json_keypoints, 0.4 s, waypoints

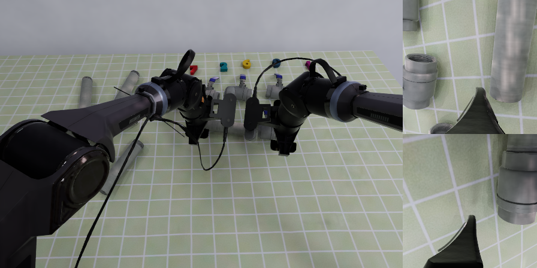R 426 -153 49, 38 -11 -92, 90 -17 39, 70. L 470 32 44, 42 -20 -89, -88 16 -45, 54. Camera 32 38 551, 62 0 -78, -2 -100 -2
{"right": {"points": [381.1, -140.5, 159.7, 385.5, -145.6, 31.7, 466.9, -161.2, 66.8]}, "left": {"points": [420.1, 56.8, 150.1, 437.8, 38.0, 27.3, 502.5, 26.5, 60.4]}}

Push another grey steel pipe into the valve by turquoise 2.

{"right": {"points": [386.0, -131.6, 184.2, 392.3, -131.6, 56.1, 473.6, -148.3, 92.0]}, "left": {"points": [392.8, 80.8, 189.4, 408.2, 61.0, 66.4, 474.7, 56.4, 97.5]}}
